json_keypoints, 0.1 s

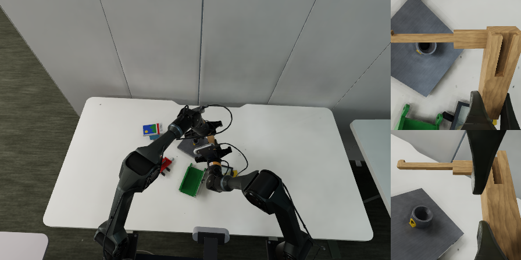R 425 -31 119, 95 4 -31, 17 -90 40, 28. L 445 -7 165, 24 -34 -91, 17 -90 39, 45. Camera -80 48 1042, 53 0 -85, 4 -100 3
{"right": {"points": [311.4, -36.2, 156.3, 421.1, -10.0, 109.0, 429.2, -53.0, 128.1]}, "left": {"points": [416.7, 34.8, 274.1, 450.6, -35.8, 177.6, 439.3, 22.7, 152.5]}}

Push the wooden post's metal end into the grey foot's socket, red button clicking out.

{"right": {"points": [311.4, -36.1, 156.4, 423.5, -22.5, 114.6, 426.9, -40.5, 122.6]}, "left": {"points": [423.9, 28.4, 256.8, 457.9, -43.6, 161.4, 447.2, 14.5, 135.5]}}
